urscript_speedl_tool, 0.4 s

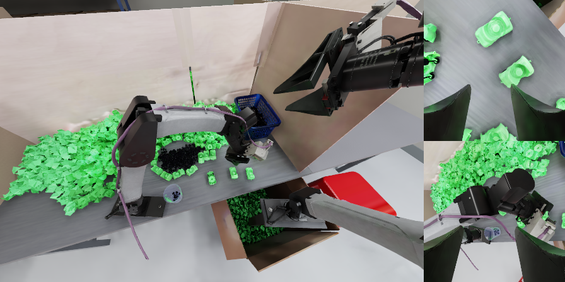R 174 162 252, -50 53 69, 72 69 -1, 65. L 116 488 264, 47 85 -26, -52 3 -85, 51. Camera 569, -1 79 61, 100 2 0

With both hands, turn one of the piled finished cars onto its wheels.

speedl(in_tool([0.000, -0.001, -0.001, 0.00, 0.00, 0.00]), a=5) # right
rq_move(63) # right
speedl(in_tool([0.020, -0.027, 0.001, 0.41, 0.08, -0.59]), a=5) # left
rq_move(107) # left
